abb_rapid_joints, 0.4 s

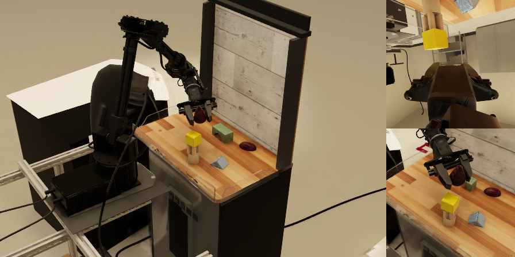R joints 23 23 20 -41 106 -25, 237 -8 125, -40 -86 -33, 88 -45 12, 34. Camera -432 -883 775, 51 68 -53, 80 -60 0
MoveAbsJ [23.2,23.3,20.4,-40.5,105.7,-24.6], vmax, fine, tool0;
g_MoveTo 33.8;

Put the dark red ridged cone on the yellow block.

MoveAbsJ [26.6,26.5,26.8,-44.2,108.5,-23.6], vmax, fine, tool0;
g_MoveTo 0.0;
